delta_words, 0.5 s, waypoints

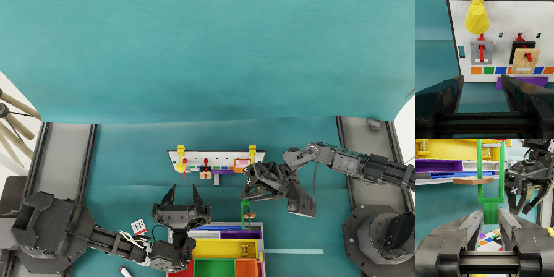R 84 826 224, -64 70 -30, -75 -66 4, 15. L -85 900 270, 3 25 97, 100 -2 -3, 45. Camera 1031, -2 91 42, 100 2 0

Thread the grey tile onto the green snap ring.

R right 0 close 15 L left 2 down 7 away 14 tipleft 1
